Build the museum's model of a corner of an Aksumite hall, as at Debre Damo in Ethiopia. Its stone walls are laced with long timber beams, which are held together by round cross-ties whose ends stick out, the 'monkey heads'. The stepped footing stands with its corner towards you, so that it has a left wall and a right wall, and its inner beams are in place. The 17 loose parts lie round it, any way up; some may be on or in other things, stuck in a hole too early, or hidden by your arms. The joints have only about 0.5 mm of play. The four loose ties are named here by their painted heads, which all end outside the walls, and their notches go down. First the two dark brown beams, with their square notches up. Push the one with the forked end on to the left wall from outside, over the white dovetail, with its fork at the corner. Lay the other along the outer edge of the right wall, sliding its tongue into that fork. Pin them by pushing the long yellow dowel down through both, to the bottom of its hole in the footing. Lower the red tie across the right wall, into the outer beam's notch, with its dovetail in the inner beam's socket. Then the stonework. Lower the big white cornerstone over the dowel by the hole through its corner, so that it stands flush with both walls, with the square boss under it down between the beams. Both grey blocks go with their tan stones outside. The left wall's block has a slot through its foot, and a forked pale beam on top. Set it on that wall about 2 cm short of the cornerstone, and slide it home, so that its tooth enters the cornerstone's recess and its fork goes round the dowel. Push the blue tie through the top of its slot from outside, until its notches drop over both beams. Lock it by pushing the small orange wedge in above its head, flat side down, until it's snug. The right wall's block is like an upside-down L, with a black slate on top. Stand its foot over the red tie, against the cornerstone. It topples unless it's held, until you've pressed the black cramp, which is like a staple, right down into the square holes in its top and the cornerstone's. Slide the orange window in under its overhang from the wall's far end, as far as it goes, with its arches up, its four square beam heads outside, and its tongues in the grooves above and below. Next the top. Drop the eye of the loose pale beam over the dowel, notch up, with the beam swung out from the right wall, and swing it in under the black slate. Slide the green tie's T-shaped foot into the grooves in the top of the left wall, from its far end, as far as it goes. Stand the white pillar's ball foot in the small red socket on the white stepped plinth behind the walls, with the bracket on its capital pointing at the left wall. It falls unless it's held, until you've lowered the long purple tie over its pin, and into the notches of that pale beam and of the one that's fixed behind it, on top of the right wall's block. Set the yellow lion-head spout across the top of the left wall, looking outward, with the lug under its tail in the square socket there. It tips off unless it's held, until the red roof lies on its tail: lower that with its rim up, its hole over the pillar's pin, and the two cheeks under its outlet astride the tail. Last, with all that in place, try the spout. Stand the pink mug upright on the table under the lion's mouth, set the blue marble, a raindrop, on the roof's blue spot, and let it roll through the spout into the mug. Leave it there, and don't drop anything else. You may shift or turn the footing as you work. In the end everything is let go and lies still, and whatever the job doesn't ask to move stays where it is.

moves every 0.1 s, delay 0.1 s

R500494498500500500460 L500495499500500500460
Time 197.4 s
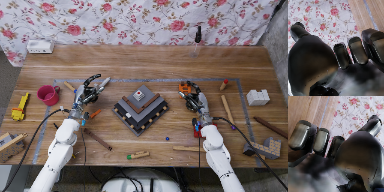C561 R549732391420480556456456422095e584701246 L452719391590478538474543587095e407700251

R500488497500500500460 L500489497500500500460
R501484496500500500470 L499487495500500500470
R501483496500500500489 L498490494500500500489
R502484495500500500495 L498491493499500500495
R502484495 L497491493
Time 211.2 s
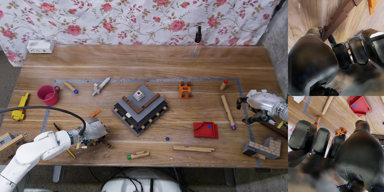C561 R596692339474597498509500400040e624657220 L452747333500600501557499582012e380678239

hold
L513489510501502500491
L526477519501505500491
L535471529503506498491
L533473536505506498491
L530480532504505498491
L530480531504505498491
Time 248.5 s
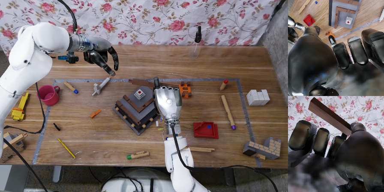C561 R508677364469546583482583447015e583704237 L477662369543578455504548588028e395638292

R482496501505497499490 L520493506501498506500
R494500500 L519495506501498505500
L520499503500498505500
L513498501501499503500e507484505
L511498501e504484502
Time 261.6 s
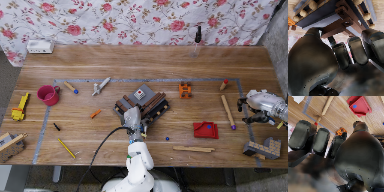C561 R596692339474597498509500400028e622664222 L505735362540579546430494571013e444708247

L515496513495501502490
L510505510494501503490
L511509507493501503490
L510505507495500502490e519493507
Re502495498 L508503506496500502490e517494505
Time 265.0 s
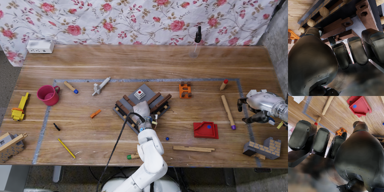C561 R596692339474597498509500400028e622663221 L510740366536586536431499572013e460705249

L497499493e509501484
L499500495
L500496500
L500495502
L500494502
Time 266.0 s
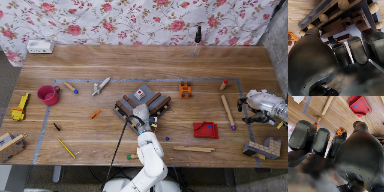C561 R596692339474597498509500400028e622663221 L509741363536586535431499572013e461705245

L500498501
hold
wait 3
L500499501500499501490
L500498501501499502490
L501498501
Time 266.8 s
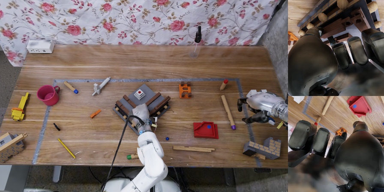C561 R596692339474597498509500400028e622663221 L509741363534587536430498571013e462705245

L500497502e505499498
L500498502e504499499
hold
L500502499
L499500500
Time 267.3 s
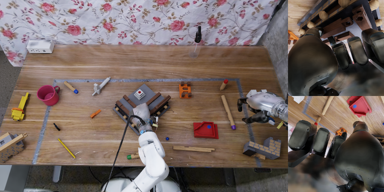C561 R596692339474597498508500400028e622663221 L510740364534587537430497571013e463705245

hold
hold
hold
L499502500
L500504500
L500505499
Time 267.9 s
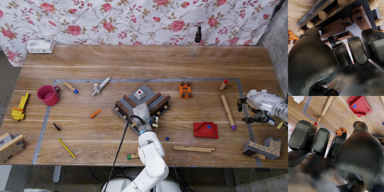C561 R596692339474597498508500400028e622663221 L509741364534587537430497571013e463705245

L500505499
L500503499e505499495
Le505499496
L501502499
hold
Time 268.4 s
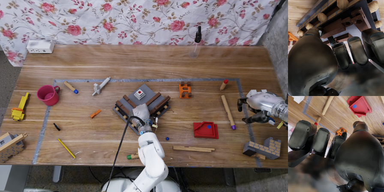C561 R596692339474597498508500400028e622663221 L509742364534587537430497571013e464705243

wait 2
L499501498
L498501497
L497501496
L496501496
L495501495
L495501495
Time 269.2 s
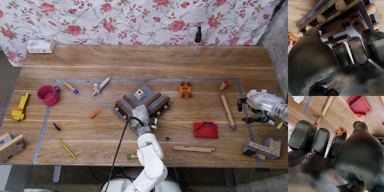C561 R596692339474597498508500400028e622663221 L508742363534586537430497571013e463705242

L495501496e500502491
L495501496e501501491
L496501495
L496501496
L496501498
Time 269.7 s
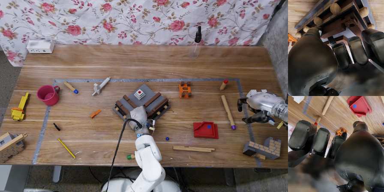C561 R596692339474597498508500400028e622663221 L506742361534586537430497571013e462706239

L497501499
L498501500
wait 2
L499501500500499500490
L499500499
hold
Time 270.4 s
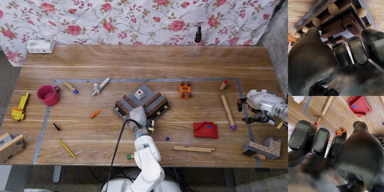C561 R596692339474597498508500400028e622663221 L505742361534586537430497571013e462706239

hold
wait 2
L500500500500499500515
L500500500500499500515
L500500500500500500511
hold
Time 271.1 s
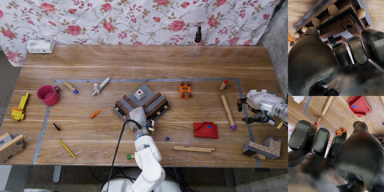C561 R596692339474597498508500400028e622663221 L505742361534586537429497570022e462706239

L499497499
L498493498
L497487497
L497483497
L496480497e502500495
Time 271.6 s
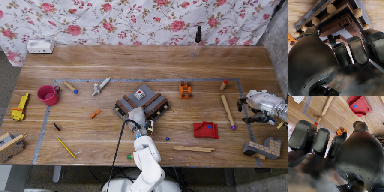C561 R596692339474597498508500400028e622663221 L504739359533587536429498571022e462707238

L496477498e503500494
L499487497
L501495499
L501498500
L501497501
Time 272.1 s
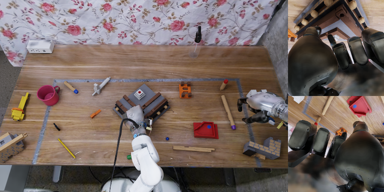C561 R596692339474597498508500400028e622663221 L503733358533587537429497571022e460707235

L501497501
L501498501
L501498501
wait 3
L487496496502501494521
L475493492504501488521
L460502490504500485512
L461512489503501485500
L470512491502500491500
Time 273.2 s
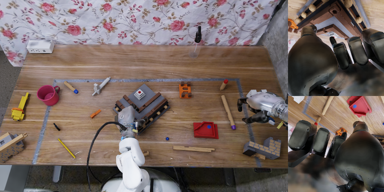C561 R596692339474597498508500400028e622663221 L494732357553575540432509573042e452710227

L474512492502500493500
L480511493502501491500
L475511494502500492500
L481510494501500494500
L486511496500500496500
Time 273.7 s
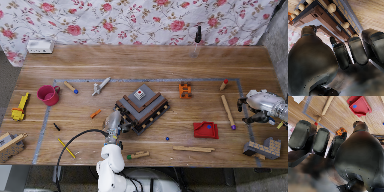C561 R596692339474597498508500400028e622663221 L485735355564565542435515574042e445710217

L491511498500500497500
L493511499500500497500
L494512499500500497500
L494512499500500498500
L494511499500500498500
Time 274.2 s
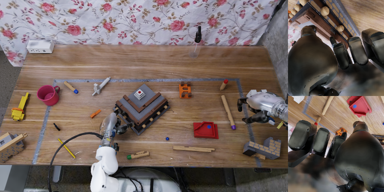C561 R596692339474597498508500400028e622663221 L483739355568560542437519575042e443710214

L496509499
L496506499
L498504499
L498503499
L499503499
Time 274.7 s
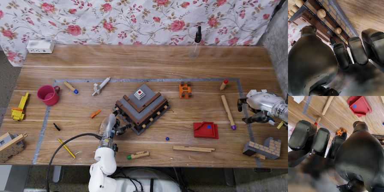C561 R596692339474597498508500400028e622663221 L482740355569559542437519575042e443710213

L499503499
L499502499
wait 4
L501500499
L503500498
L505500498
L506499498
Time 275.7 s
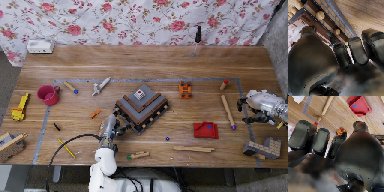C561 R596692339474597498508500400028e622663221 L482741354568560542437519575042e443710213

L506499498
L506499498
L506499499
L505499501
L503499501
